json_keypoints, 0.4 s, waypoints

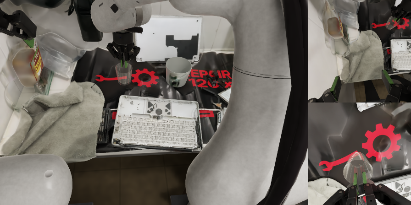R 587 13 105, -2 0 -100, -25 -97 0, 12. L 345 269 371, 43 -1 -90, -2 -100 0, 87. Camera -125 -5 694, 64 -11 -76, -10 -99 6
{"right": {"points": [589.3, 12.5, 224.7, 591.3, 28.4, 104.7, 583.1, -2.9, 104.8]}, "left": {"points": [293.7, 269.8, 479.2, 343.8, 215.4, 370.6, 346.2, 322.7, 370.9]}}

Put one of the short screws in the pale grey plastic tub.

{"right": {"points": [541.8, -3.7, 236.8, 535.5, 14.1, 117.1, 531.3, -18.7, 117.0]}}
